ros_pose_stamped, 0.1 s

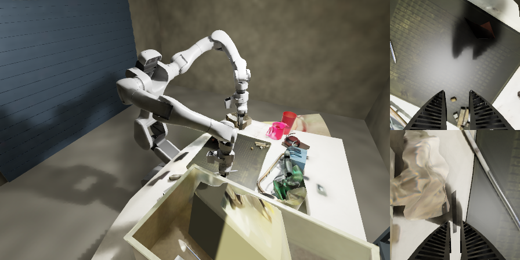R 393 -104 25, 4 1 -100, -19 98 0, 18. L 326 246 194, 8 5 -100, -54 84 0, 41. Base. Camera 657 -818 900, -44 70 -56, 84 54 0
right_pose: {position: {x: 0.3932, y: -0.1043, z: 0.0253}, orientation: {x: -0.095, y: 0.995, z: 0.001, w: 0.018}}
right_gripper: {position: 0.0175}
left_pose: {position: {x: 0.3265, y: 0.2462, z: 0.1935}, orientation: {x: -0.284, y: 0.958, z: 0.013, w: 0.048}}
left_gripper: {position: 0.0408}
base: {forward: 0.0000, left: 0.0000, turn_left: 0.000}

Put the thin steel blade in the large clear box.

right_pose: {position: {x: 0.3938, y: -0.1044, z: 0.0224}, orientation: {x: -0.095, y: 0.995, z: 0.001, w: 0.018}}
right_gripper: {position: 0.0172}
left_pose: {position: {x: 0.3264, y: 0.2462, z: 0.1937}, orientation: {x: -0.283, y: 0.958, z: 0.014, w: 0.048}}
left_gripper: {position: 0.0419}
base: {forward: 0.0001, left: 0.0002, turn_left: 0.000}
